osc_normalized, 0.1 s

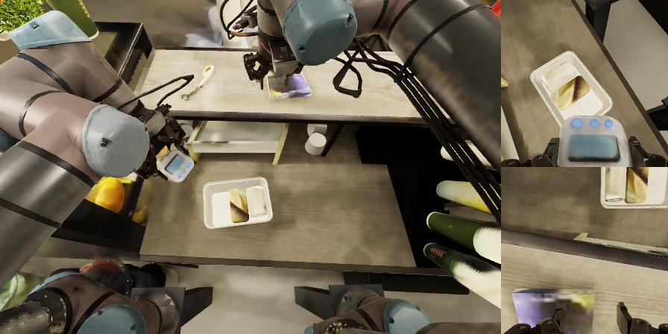R 555 -45 368, 23 -6 -97, -10 99 -8, 58. L 355 206 291, -17 -29 -94, -87 50 0, 75. Camera 109 21 747, 46 -1 -89, -1 -100 0

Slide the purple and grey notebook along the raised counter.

[0.136, -0.043, 0.027, 0.023, -0.021, 0.003, -0.32, -0.026, -0.072, -0.150, -0.001, 0.001, 0.142, 0.22]
